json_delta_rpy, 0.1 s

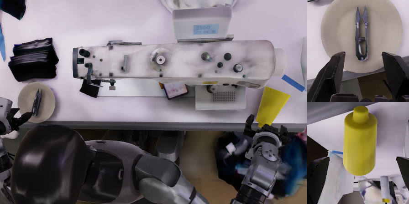R 108 -428 86, 49 -24 -84, 36 93 -6, 82. L 105 364 80, 39 -11 -92, -22 -98 2, 47. Camera 161 -207 863, -1 15 -99, 3 -99 -15

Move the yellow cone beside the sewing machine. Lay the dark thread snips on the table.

{"right": {"position": {"x": 0.4, "y": 0.1, "z": 0.2}}, "left": {"grip": 0.56}}
